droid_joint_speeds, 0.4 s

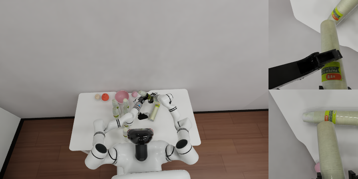R joints 49 107 -88 -80 -147 -83 322, 506 -126 223, 48 24 -84, -83 42 -36, 59. L joints -52 -112 138 83 14 -48 60, 511 -72 263, 82 -43 -39, 9 76 -64, 49. Camera -124 31 1406, 52 -1 -85, -5 -100 -2

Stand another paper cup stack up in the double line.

[-0.02, -0.11, 0.08, -0.35, 0.10, -0.33, 0.11, 0.00, -0.06, 0.05, 0.07, 0.00, -0.01, -0.02, -0.10, 0.30]
